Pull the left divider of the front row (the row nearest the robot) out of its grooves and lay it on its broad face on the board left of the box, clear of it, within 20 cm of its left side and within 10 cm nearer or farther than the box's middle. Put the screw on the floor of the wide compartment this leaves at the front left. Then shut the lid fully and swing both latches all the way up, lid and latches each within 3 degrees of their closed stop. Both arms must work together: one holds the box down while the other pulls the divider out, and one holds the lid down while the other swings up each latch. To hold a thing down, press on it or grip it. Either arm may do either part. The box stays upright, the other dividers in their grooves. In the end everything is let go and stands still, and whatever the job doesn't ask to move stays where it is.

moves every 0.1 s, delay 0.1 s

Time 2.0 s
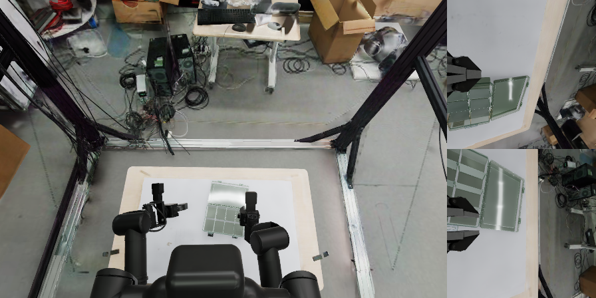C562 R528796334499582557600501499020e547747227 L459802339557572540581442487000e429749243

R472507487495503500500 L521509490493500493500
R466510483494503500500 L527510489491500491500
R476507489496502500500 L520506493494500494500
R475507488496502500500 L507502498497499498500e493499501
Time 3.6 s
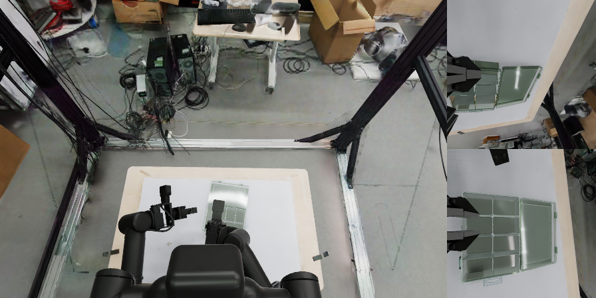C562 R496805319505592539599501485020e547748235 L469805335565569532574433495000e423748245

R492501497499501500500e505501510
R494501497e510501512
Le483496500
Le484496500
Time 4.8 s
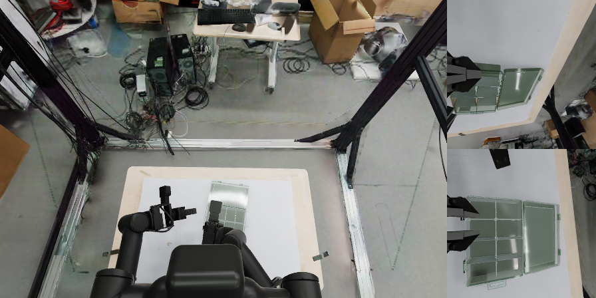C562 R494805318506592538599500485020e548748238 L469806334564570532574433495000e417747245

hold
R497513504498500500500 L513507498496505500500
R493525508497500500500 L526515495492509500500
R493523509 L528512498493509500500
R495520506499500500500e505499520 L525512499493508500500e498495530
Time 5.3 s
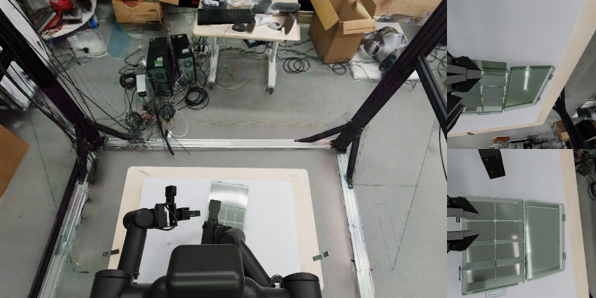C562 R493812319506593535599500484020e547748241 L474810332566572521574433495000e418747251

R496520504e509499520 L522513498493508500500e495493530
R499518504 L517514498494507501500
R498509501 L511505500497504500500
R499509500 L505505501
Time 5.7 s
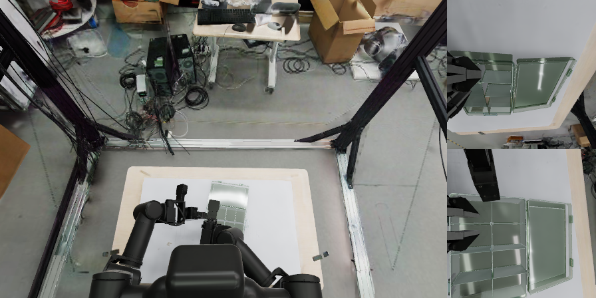C562 R492819321506594534599500484020e549748247 L482815330567574509574433494000e418745260

R498511501e507499513 L502508502e491496506
R499512500e508498515 L501509501e490496506
R502509502 L499508500
R499506500 L501504501
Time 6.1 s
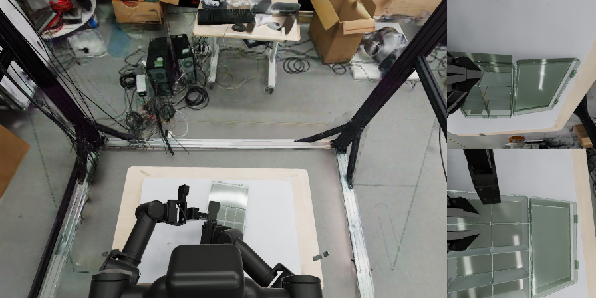C562 R491823321506594534599500484020e551748250 L483819330567574508574433494000e417744263

R499503500 L499504502
Re506498510 L496504502
R498499501e507498512 L494506500
R501500502 L492508500
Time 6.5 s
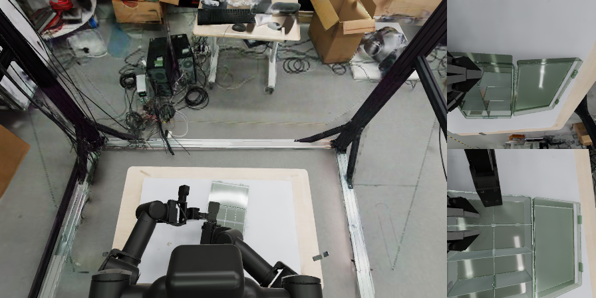C562 R491824321505594534599501484020e552747251 L484819330568573508573432493000e417744263

L492508500
L493508500500500503500
L493508499500500503500
L493508499500500503500
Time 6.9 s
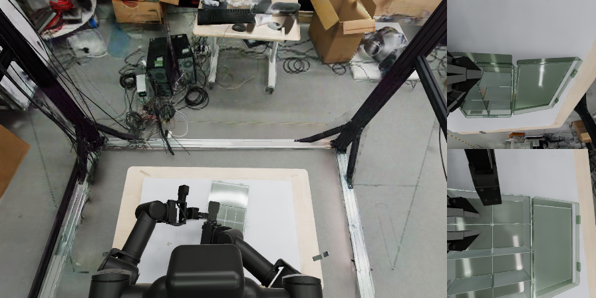C562 R491824321506594535599500485020e553747253 L484819331570571508572431493000e416744264

L492508498499500503500
L492508498499500503500
L492508498499500504500
L493508498499499504500
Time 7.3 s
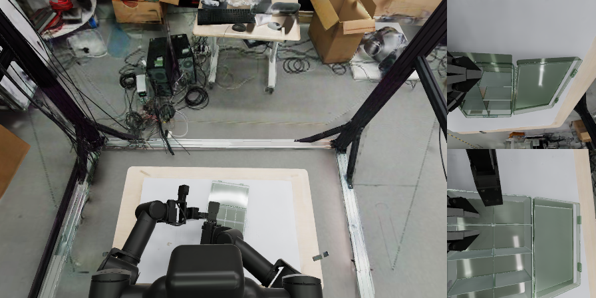C562 R491824321505594535599500484020e553747253 L484819331570571508572431493000e416744264

L493507498499499503500
L493507498500500503500e495498500
L493508498500500503500
L492508497499500503500
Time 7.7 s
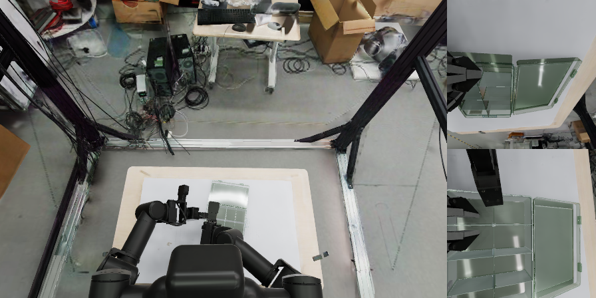C562 R491824321505594535599500485020e553747253 L484819331570571508572431493000e416744264

L493508498499500503500
L493508498499500503500
L493508498499500503500
L493508497499500503500
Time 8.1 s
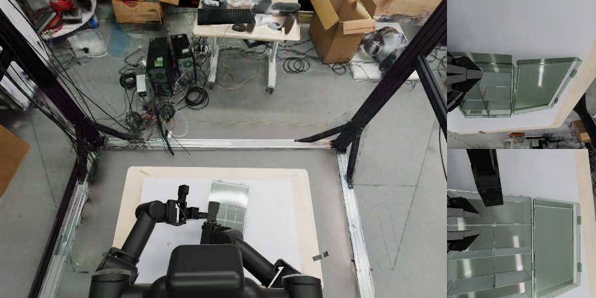C562 R491824321505594535599500485020e553747253 L484819331570571508572431493000e415743264

L493507497499500503500
R500500500499500500481 L493507497500500503500
R501500500499500500481 L493508497500500503500
R501499501500500500489 L493508497499500503500
L493508497499500503500
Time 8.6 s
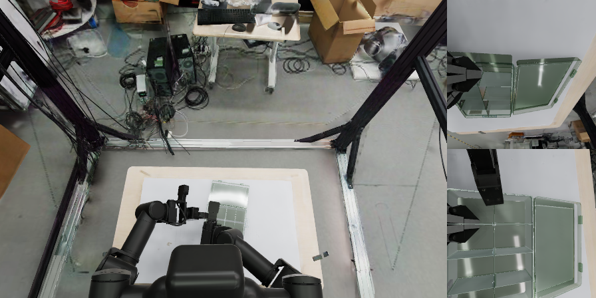C562 R491825321505594534599500485001e553747253 L484819331570571509572431493000e415743264

L493508497499500503500
L493508497499500503500
R500487500 L493508497499500503500
R500475500 L493508497499500503500
R500469500e512498505 L493508497499500503500
R500469500e511498506 L493508497499500503500
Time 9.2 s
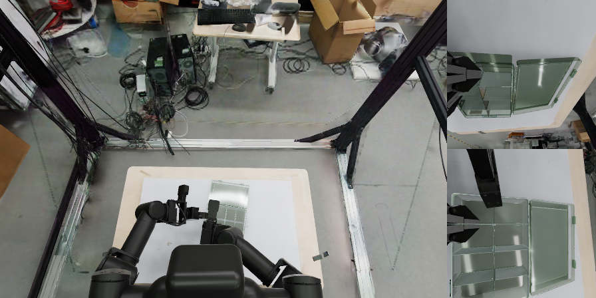C562 R491818321505594534599500484001e555747253 L484819331570571509572431493000e415743264

R492480500502501506500 L485495500499500504500
R484491499503503512500 L478482502499500505500
R488499497502503510500 L481478506
R489499497502502509500 L479482504501499501500
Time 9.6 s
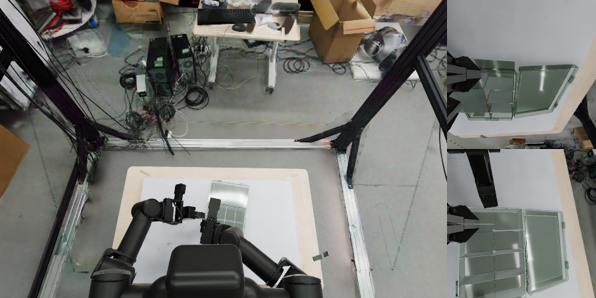C562 R487811321497593537598511482001e558747252 L478816331566575507575434494000e413743263

R488498498502503510500 L470487499500498503500
R487498497502504511500e507500495 L463488499500498504500e475491494
R485498497503504512500e507500496 L471491488499498503500e476493485
R483498497503503512500 L476497475499499505500
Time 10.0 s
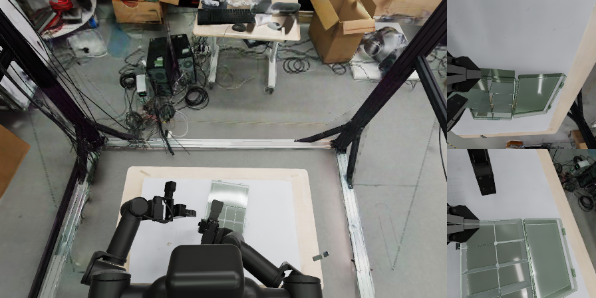C562 R482810322484590542594527478001e559747249 L467810331563577509577437496000e406741260

R486499496502502510500 L486499473499499504500
R488501495502502509500 L490500471500499503500
R487501497502503510500 L493501467500498503500e487496467
R486503496502503510500 L494503462499498504500e487494464
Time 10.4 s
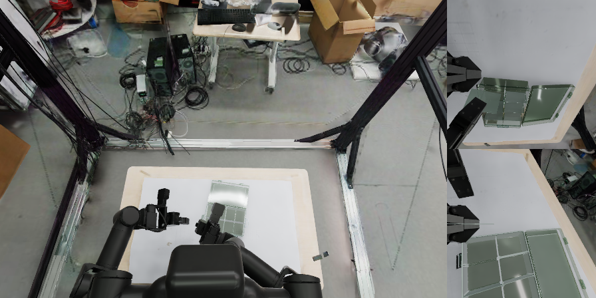C562 R476809322473584547588542476001e560747246 L460810321558581510581441498000e400740250

R491503496501502506500e501500499 L496503472
R491505496501502506500e501500500 L497502472499500502500
R487506498502502509500 L494501469500499503500
R486508496502503510500 L494503462499498503500
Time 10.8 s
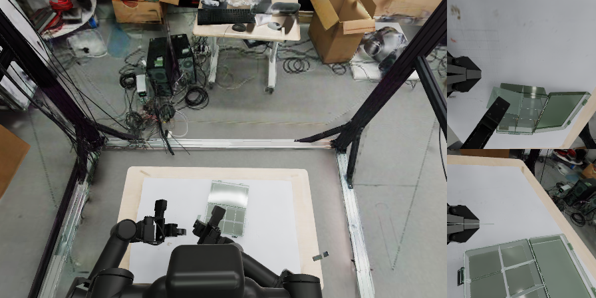C562 R472809322465578551581553475001e559747244 L458811309555583510584445500000e396738239

R490507494501502506500 L496502473499499503500
R490509494501502506500 L496502473499499503500
R486510496502502509500e494501499 L495501470500499503500
R485513494501502510500e493501500 L494503463499499504500
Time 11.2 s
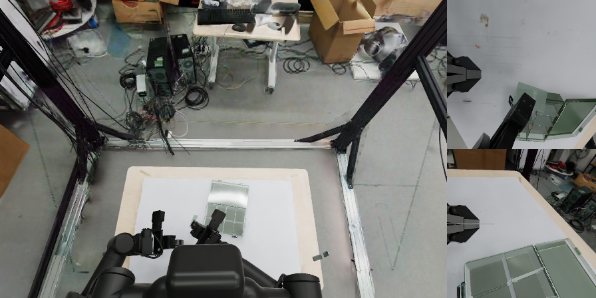C562 R467811322457572555573563474001e557748242 L455812297551586510586449502000e394735228

R489510495501501506500 L496501473
R488513496501502508500 L498500487
R486516496502503510500 L499499498
R490518494501503508500
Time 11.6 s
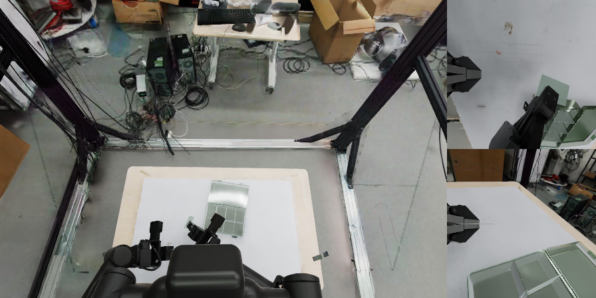C562 R462814321451564559565572475001e554748241 L453813288548587510587452503000e392732220

R494516496500502504500e492500505
R498515497e496500509
R498511499
R498508499
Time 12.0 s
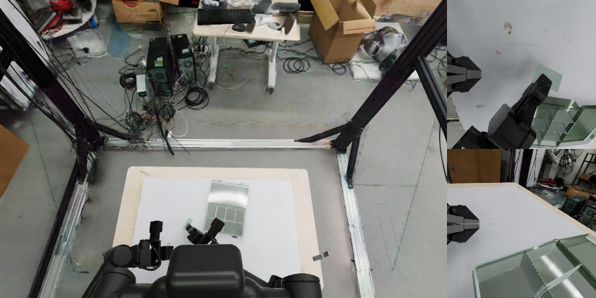C562 R460821320448560561558577474001e550748242 L453813288548587510587451503000e392731220

R498508499
R498508499
R498508499e498500509
R498506499e499500510
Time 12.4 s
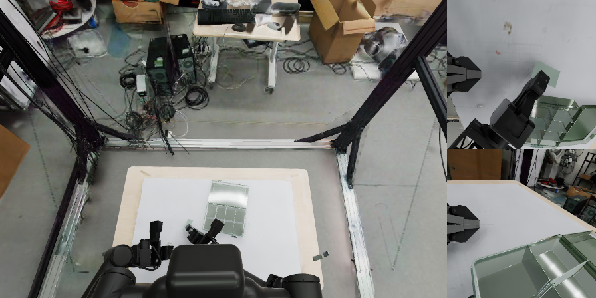C562 R460824320448560561558577474001e549748243 L453813288548587510587451503000e392731220

R498503499
R500502499
hold
hold
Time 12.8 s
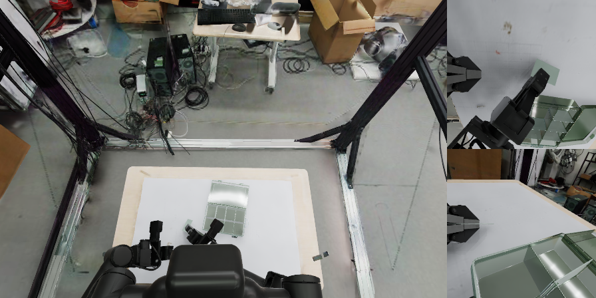C562 R459825320448560561558577474001e548748246 L453813288548587510587451503000e392731220

R500501499499500500514 L500500500500500500523
R500501500500500500513 L500500500500500500523
R500501500500500500510 L500500500500500500519
L500500500500500500505
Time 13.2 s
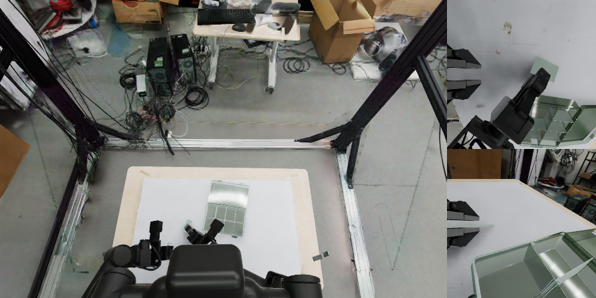C562 R459826320448560561558577474012e549748246 L453813288548587510587451503020e392731220

hold
hold
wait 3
R507492493
R513485486
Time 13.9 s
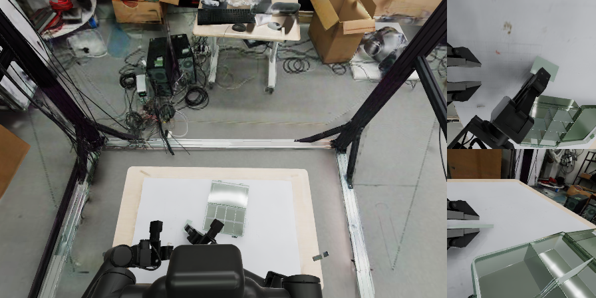C562 R459825320448560561558577474013e550748245 L453813288548587510587451503023e392731220

R523483491
R528481500499500501500
R524485505
R524486508500502501500 L513504497499500504500
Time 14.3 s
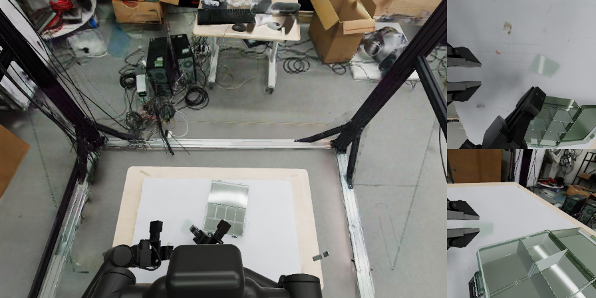C562 R467819317448560560558577473013e559747242 L453813288548587510587451503023e392731220

R527485509 L526507494498500508500
R532485513499502501500 L536506493498501507500
R531488515499502502500 L535505494498501507500
R532491517498503502500 L534506494498501509500
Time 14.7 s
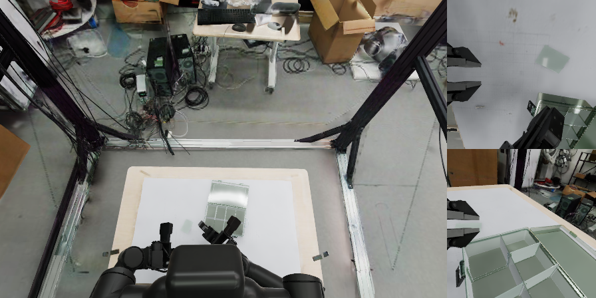C562 R478813321448560561556578471013e571745242 L461816285538592508592462504023e401737220

R533492518498503502500 L535506494498501508500
R532493520499503502500 L534506494498501507500
R532494522499503503500 L532507494498501508500
R533495523499503503500 L533506494498501508500
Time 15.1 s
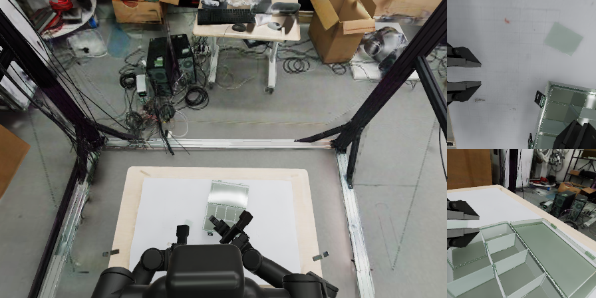C562 R489810326448560561552579467013e578742242 L472818283527596506596473504023e411742220

R522496516 L523503496498501504500
R522497515500502501500 L522504496498501505500
R526496517498503503500 L522508496498501508500e516507512
R535496524499504502500e512493501 L533507493498501507500e519507515
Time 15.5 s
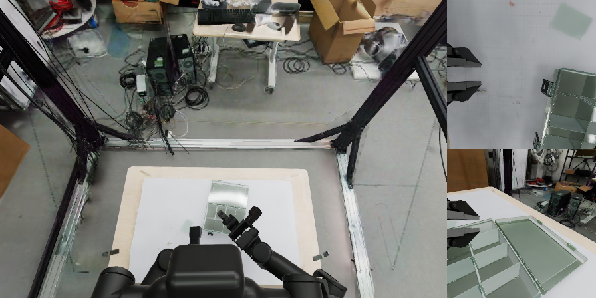C562 R500809333447559561547580463013e584739244 L482821280515599503599485504023e422745221

R522497516e506497499 L520504496499502505500
R523499514499502501500 L514506497499501503500
R527499515498502503500 L507511499499500505500
R537497524499504502500 L509512497498501505500e504504515
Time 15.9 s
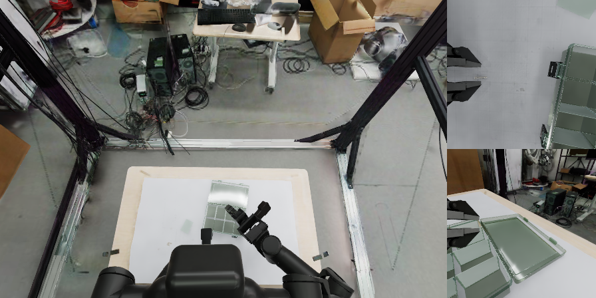C562 R508808338447558562544581461013e587737245 L489823279508600502600492503023e427747224

R524497516 L507507499499501503500e496503515
R523499515499503501500 L501509501500501503500
R526500517498503503500 L500511500499501503500
R533500522499503502500 L500512499499501503500
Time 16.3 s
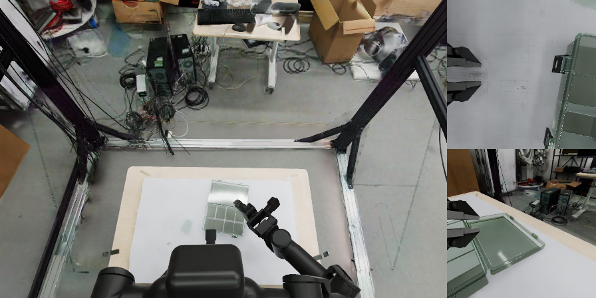C562 R520807345448558563539582457013e591735247 L491828278502600501600498502023e428748229

R528506520 L501508501
R523513516e496502508 L502506500e493501512
R518514513e494503507 L502504501e491501513
R510507509 L499503500
